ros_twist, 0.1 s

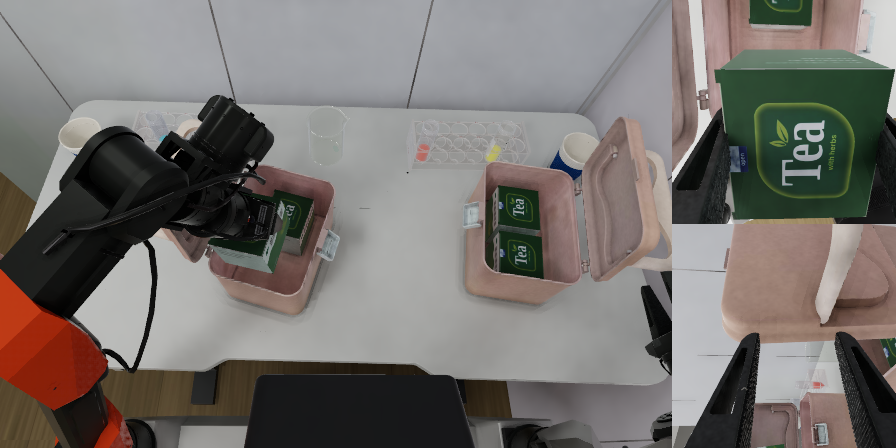R 198 -412 234, 99 10 -7, -6 -11 -99, 42. L 275 118 245, 40 -16 -90, -24 -97 7, 69. Camera 2 9 776, 46 -1 -89, 1 -100 2

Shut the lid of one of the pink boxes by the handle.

right_twist: {linear: {x: 0.018, y: -0.030, z: -0.032}, angular: {x: 0.20, y: -0.02, z: 0.04}}
right_gripper: {position: 0.042}
left_twist: {linear: {x: 0.041, y: -0.009, z: -0.121}, angular: {x: 0.25, y: 0.20, z: -0.08}}
left_gripper: {position: 0.066}
